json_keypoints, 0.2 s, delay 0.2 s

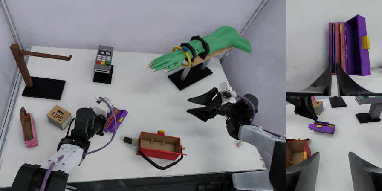R 300 -167 205, 31 95 3, 95 -31 -1, 50. L 308 171 75, 76 -50 -42, -55 -84 0, 8. Camera -118 200 859, 56 -21 -80, -11 -98 18
{"right": {"points": [262.8, -280.7, 201.7, 266.4, -155.8, 205.6, 332.9, -177.3, 204.6]}, "left": {"points": [217.3, 230.5, 125.7, 300.6, 159.1, 75.2, 315.9, 182.4, 75.2]}}

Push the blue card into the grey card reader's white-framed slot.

{"right": {"points": [262.8, -280.7, 201.5, 266.4, -155.8, 205.5, 332.9, -177.3, 204.4]}, "left": {"points": [215.6, 231.6, 108.8, 299.7, 160.9, 58.5, 314.9, 184.5, 58.5]}}
